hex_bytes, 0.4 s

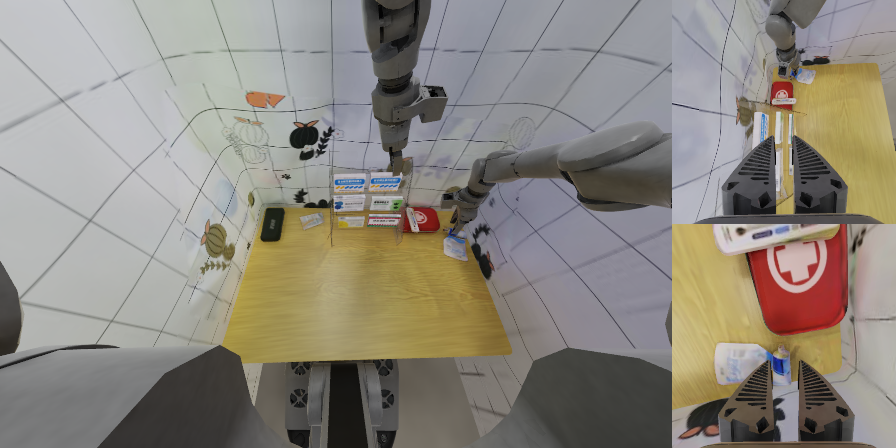R 538 697 508, 19 98 6, 24 -10 97, 49. L 173 344 467, 27 94 23, 3 23 -97, 31. Base. Head 0 53. Camera 745, 0 80 60, 100 0 0

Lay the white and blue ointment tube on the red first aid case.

7F27FE845800800800961800800800800800800BD6800800800800800
